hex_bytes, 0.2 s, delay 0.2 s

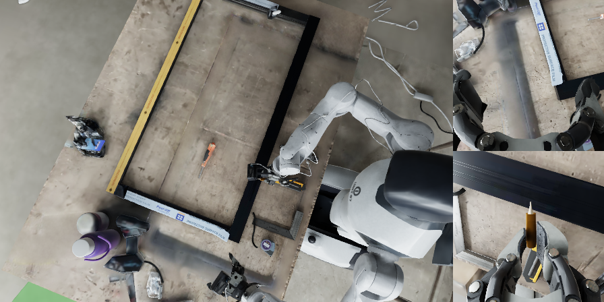R 187 1371 126, -26 94 -21, 6 24 97, 13. L -23 1193 -228, -69 57 45, 56 2 83, 120. Camera 1451, 0 98 18, 100 0 0

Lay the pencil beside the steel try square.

6496E581169982A923FFF800800800800800800000
